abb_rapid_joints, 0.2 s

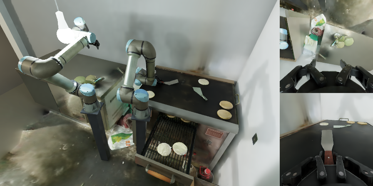R joints 83 -49 126 -195 -146 -120, 501 -384 162, 13 -86 -50, -99 -15 0, 42. L joints 73 -126 112 -104 -82 -14, 378 294 563, 48 0 -88, 0 100 0, 87. Camera -919 -368 1116, 77 13 -62, 16 -99 0
T_ROB_R: MoveAbsJ [82.8,-48.7,126.3,-194.6,-146.3,-119.9], vmax, fine, tool0;
T_ROB_R: g_MoveTo 42.4;
T_ROB_L: MoveAbsJ [73.5,-126.0,112.2,-104.3,-82.4,-14.0], vmax, fine, tool0;
T_ROB_L: g_MoveTo 87.2;

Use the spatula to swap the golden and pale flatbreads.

T_ROB_R: g_MoveTo 2.1;
